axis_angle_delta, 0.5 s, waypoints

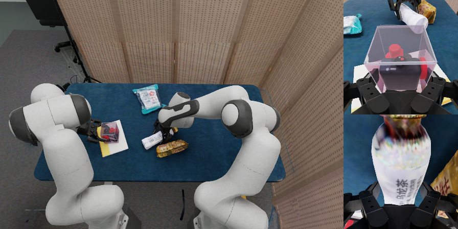R 433 38 32, -27 40 -87, -83 -56 0, 70. L 431 341 67, 9 -82 -57, -99 -11 0, 78. Camera -140 -45 1110, 57 1 -82, 3 -100 1

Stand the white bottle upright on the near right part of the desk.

right position: -0.1 0.2 -0.8; rotation: -0.55 -0.20 -0.81 1.8; gripper: 1.4
left position: 0.1 0.3 -0.5; rotation: 0.99 0.01 0.12 0.6; gripper: 8.5
